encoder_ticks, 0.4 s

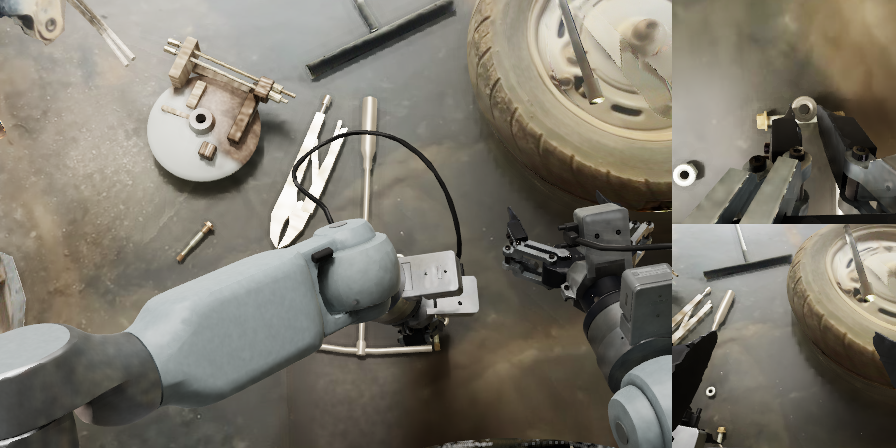R joints -87 70 23 115 19 -28 6, 423 -208 272, 80 13 -58, 14 -99 -3, 92. L joints 24 -79 55 -58 -10 29 30, 346 -109 35, 0 -38 -92, -100 0 1, 14. Camera 125 31 1234, 28 -1 -96, -4 -100 0
1062,2840,2313,3352,2262,1733,2113,92,2318,1145,2670,1385,1931,2380,2385,14

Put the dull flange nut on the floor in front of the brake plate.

1062,2840,2313,3352,2262,1733,2113,92,2318,1229,2646,1302,1915,2392,2382,0
